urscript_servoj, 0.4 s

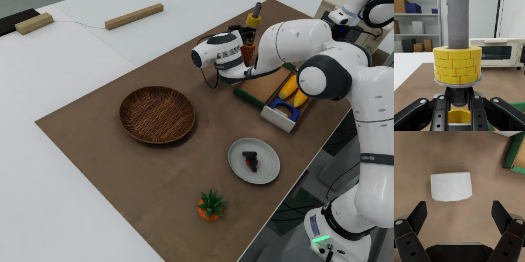R joints -22 -20 40 -148 23 134 -107, 402 -230 98, 0 9 -100, 94 34 3, 87. L joints -17 50 3 -78 -98 94 127, 693 -13 166, -5 -100 0, -100 5 0, 24. Camera 237 973 761, 33 -52 -79, -74 -66 13
servoj([-0.3921, -0.3415, 0.6932, -2.5773, 0.3996, 2.3342, -1.8629]) # right
rq_move(1) # right
servoj([-0.2913, 0.8678, 0.0602, -1.3673, -1.7111, 1.6442, 2.2090]) # left
rq_move(184) # left

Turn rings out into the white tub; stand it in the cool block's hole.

servoj([-0.3860, -0.1174, 0.4325, -2.4891, 0.7494, 2.0677, -2.3305]) # right
rq_move(0) # right
rq_move(255) # left
